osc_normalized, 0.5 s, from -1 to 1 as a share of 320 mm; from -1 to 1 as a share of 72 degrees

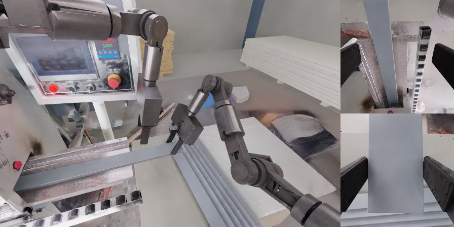R 549 -2 283, -14 43 -89, 95 30 -1, 60. L 465 96 447, -5 20 -98, -97 -25 0, 81. Base. Camera 58 0 815, 81 1 -59, 0 -100 0

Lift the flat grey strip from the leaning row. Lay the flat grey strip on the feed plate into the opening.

[-0.002, 0.018, 0.000, 0.000, -0.003, 0.000, 0.59, 0.000, 0.000, 0.000, 0.000, 0.000, 0.000, -0.74, 0.000, 0.000, 0.000]
